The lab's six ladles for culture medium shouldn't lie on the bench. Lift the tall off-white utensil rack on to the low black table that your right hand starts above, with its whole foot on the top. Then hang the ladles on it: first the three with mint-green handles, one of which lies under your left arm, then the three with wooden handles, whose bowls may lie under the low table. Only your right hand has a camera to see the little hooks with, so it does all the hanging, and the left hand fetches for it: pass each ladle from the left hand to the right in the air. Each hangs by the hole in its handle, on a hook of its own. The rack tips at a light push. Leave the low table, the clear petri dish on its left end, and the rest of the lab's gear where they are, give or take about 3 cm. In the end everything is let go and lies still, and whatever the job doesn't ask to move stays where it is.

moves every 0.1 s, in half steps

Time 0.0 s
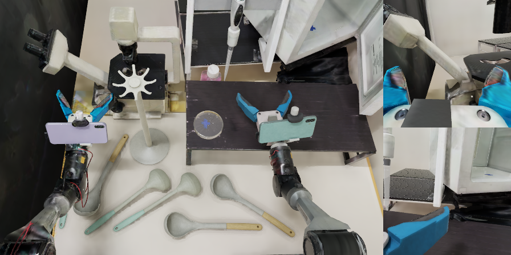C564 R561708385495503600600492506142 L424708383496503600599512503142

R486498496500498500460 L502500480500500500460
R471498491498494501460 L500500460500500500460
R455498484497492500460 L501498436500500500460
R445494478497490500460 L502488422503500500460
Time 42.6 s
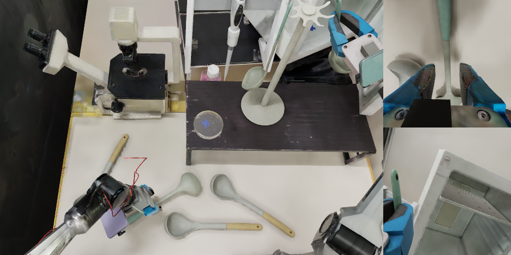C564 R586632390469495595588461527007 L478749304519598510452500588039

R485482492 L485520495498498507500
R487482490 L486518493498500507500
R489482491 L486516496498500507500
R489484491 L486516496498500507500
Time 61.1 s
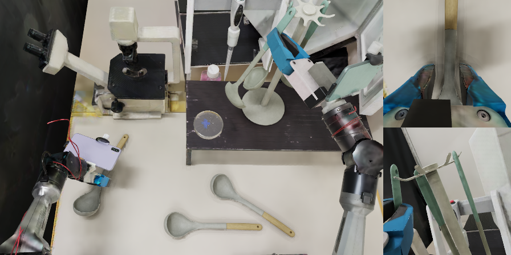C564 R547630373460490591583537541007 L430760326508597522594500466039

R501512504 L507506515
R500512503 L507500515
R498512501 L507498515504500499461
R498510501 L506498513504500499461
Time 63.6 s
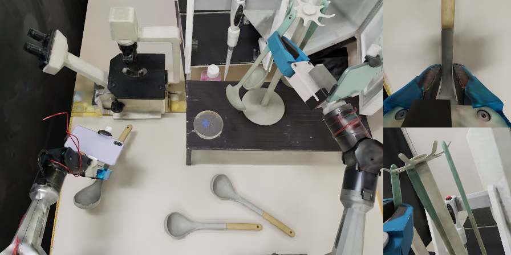C564 R548634374458491591583538542007 L437748329512595527593499463018

R504504502500500500518 L563438481505502488490
R504504502499500498518 L568438484505502485490
R513506484499500498512 L571440487507502484490
R518510466 L573440488509502482490
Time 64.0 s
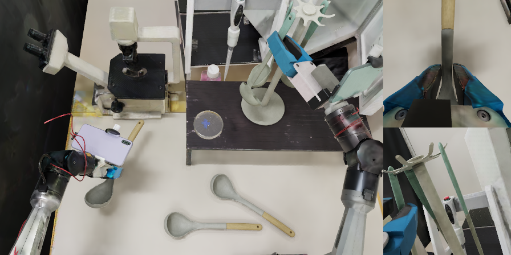C564 R550635374459492591583539541023 L448741329520593532592494461018

R525512442 L575442489509502482490
R526506423 L574440492509502482490
R511510423498498501518 L574438498511500482490
R494520434495496504518 L574438500513500481490
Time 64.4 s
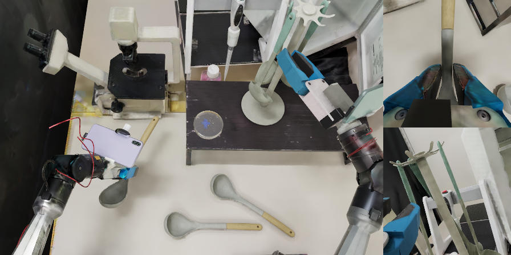C564 R555637363460493591583539540036 L461734329529589535590487458018

R480534449491494508509 L574436503514500480490
R472542458487494509500 L573434506514500480490
R469548463483494511500 L575432508513500478490
R466550469482494510500 L575432508513500478490
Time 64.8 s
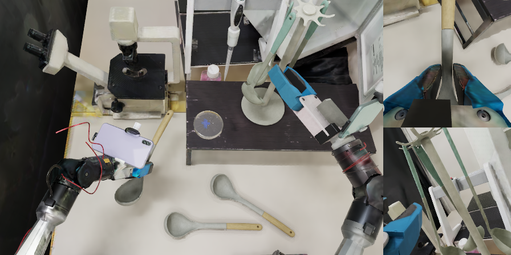C564 R552643357457496590579547539041 L474727330538583540588481456018

R463558471479494510500 L573432506513500478490
R460564474479494510500 L573430506513502478490
R458566475479494510500 L573428506513502478490
R459564477479494510500 L573426506513502478490
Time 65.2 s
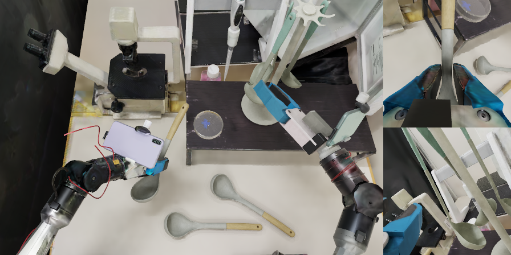C564 R544653352453503588573557537041 L486720331547576544584475452018

R463562479479496510500 L575428505513500478490
R465562480481496511500 L573428506513500478490
R466562479481496511500 L573430506512500477490
R468562480479496510500 L572430507512502477490
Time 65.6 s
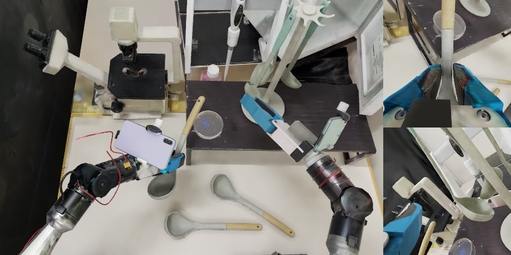C564 R537663349449509585567566533041 L499712332556568548581470449018

R468560480479496510500 L572432507512502477490
R470556483482498507500 L565436505510500478490
R481540487488500505500 L546446505507500484490
R487532490490500503500 L538452505507500486490
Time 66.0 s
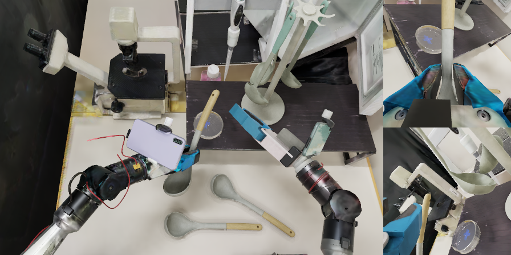C564 R532671346446514583563572529041 L509706332562560550577466446018

R488528489490500503500 L535454504505500488490
R487528490490500503500 L532456504505500488490
R489526491491500502500 L528458502504498489490
R495518494 L518464503504498492490
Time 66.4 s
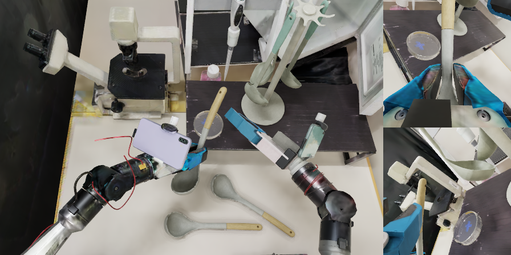C564 R530674345444517581560575526041 L513703333565557551575464445018

R498514494 L515464503504498492490
R496514495496500498500 L510466505505498493490
R495516494 L511466507505500493490
R495516494494500500500 L512466505505500493490
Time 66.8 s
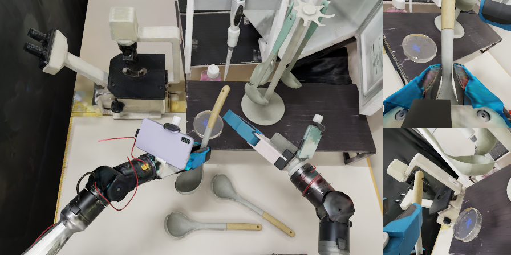C564 R529676344443518581560576525041 L516702333566555551574462445018

R495518494 L514464504505500493490
R496516495496502501500 L513466502505500493490
R500512497 L508468504505500493490
R503506497 L503470503505498496490
